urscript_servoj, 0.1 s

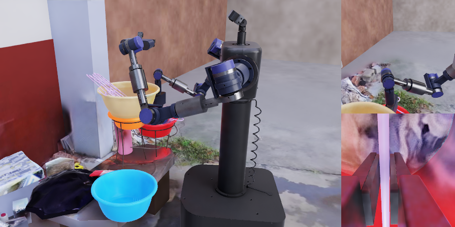R joints 118 -66 -81 -88 19 120 28, 467 -444 136, -1 -2 -100, -37 -93 3, 7. L joints 21 91 -71 -85 -84 66 25, 469 -72 731, -13 -99 1, -99 13 -2, 90. Camera 77 1706 956, 13 -93 -34, -99 -14 0
servoj([2.0580, -1.1598, -1.4190, -1.5400, 0.3394, 2.0926, 0.4807]) # right
rq_move(235) # right
servoj([0.3622, 1.5864, -1.2459, -1.4867, -1.4649, 1.1506, 0.4312]) # left
rq_move(1) # left

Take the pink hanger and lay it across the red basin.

rq_move(255) # right
rq_move(0) # left
